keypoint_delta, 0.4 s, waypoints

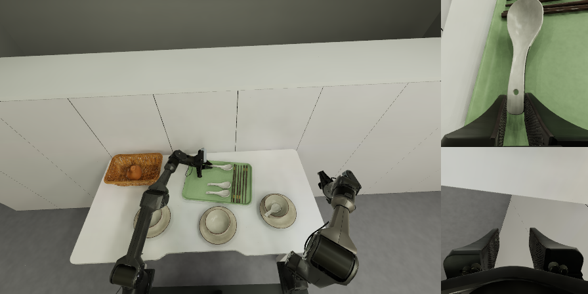R 426 772 392, 18 91 37, -32 -30 90, 35. L -89 955 665, 75 64 17, 0 25 -97, 15. Camera 987, -2 76 65, 100 3 0

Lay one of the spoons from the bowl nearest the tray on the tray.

R447501495467511478455513483 L500506500501497512501505483
